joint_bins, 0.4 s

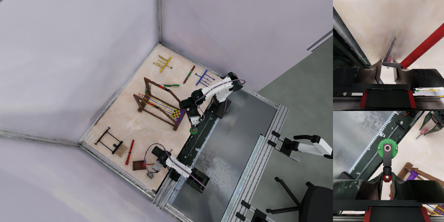R joints 53 85 69 -61 -42 -71, 102 -22 160, -45 54 -71, 78 63 -1, 25. L joints -2 61 25 -54 -4 -86, 121 281 15, 0 9 -100, 99 -11 -1, 33. Camera 128 300 1298, 15 -24 -96, -84 -54 1

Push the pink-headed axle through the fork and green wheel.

128 128 128 128 128 128 0 128 127 127 128 128 128 93
